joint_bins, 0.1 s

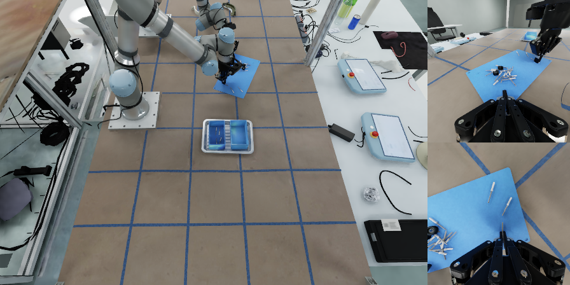R joints 98 -71 118 -138 -90 49, 485 -172 15, 0 0 -100, -67 -75 0, 5. L joints -90 -131 -125 19 41 50, 554 42 16, 36 -75 -56, -90 -43 0, 0. Camera 419 -1112 993, 0 48 -88, 100 -1 0

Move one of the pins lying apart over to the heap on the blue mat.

128 126 127 130 128 128 0 128 128 128 128 128 128 0
